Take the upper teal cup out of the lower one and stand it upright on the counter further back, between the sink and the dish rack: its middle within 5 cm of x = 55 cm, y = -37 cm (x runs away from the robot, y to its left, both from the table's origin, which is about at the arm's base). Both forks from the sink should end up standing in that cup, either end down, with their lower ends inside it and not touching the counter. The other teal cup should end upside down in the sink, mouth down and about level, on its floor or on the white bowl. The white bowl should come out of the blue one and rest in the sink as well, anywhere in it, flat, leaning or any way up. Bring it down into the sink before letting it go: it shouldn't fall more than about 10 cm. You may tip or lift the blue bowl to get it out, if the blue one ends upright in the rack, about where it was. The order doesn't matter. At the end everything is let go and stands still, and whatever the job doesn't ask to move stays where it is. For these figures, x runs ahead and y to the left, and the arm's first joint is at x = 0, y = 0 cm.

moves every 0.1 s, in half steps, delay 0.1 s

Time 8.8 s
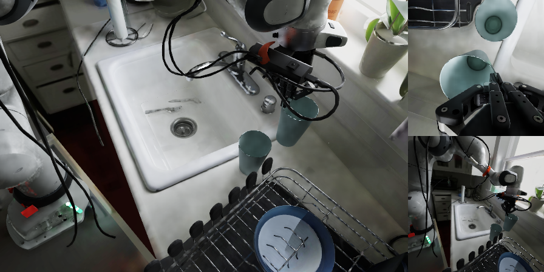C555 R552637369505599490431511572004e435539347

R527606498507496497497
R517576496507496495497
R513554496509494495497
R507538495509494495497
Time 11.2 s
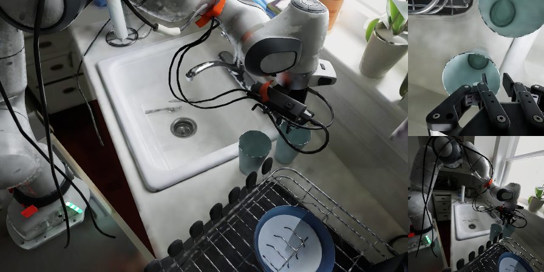C555 R556659369507599493430510571032e444545350

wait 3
R502484500
R500468500
R481442503500500500507
R463420507500502502507
R411432515499504504505
R366452521499506504500
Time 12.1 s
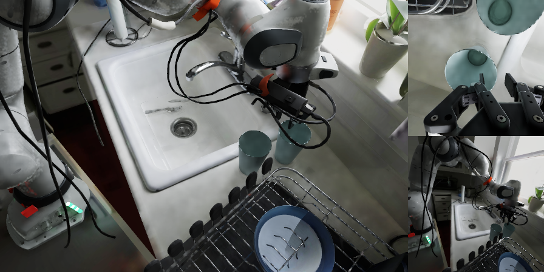C555 R555653370508600495430510571039e440543349

R327476525500508502500
R304490528502510502500
R297496531502512498500
R299498533505512495500
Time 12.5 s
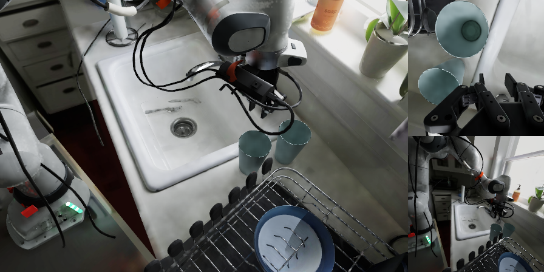C555 R533649375506600495431507572039e426535343

R306508542505514493500
R311516551505516493500
R325532563505520491500
R338544573506524489500
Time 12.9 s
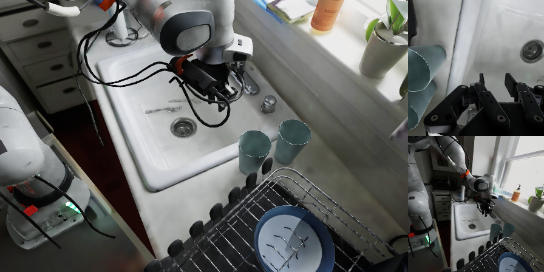C555 R505651383506600497435506576039e410529334

R360562587506526489500
R375576595506528489500
R398590604504532488500
R415602613504534488500
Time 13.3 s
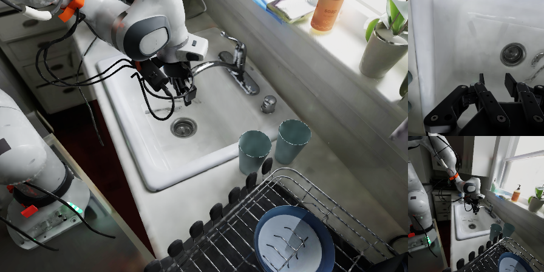C555 R482661397510599500445506583039e404529333

R435614624503534492500
R450626632505536497500
R469634641506536501500
R486638652505538505500
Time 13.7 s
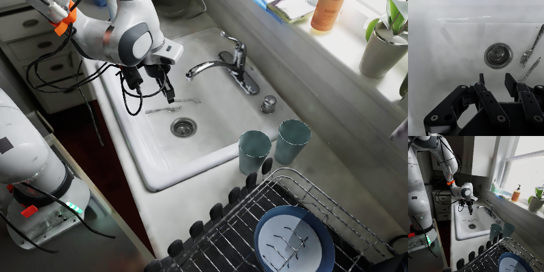C555 R469675413515599501458506591039e411531345

R505644658507538509500
R517648662506538511500
R535650663506538515500
R545654662508540517500
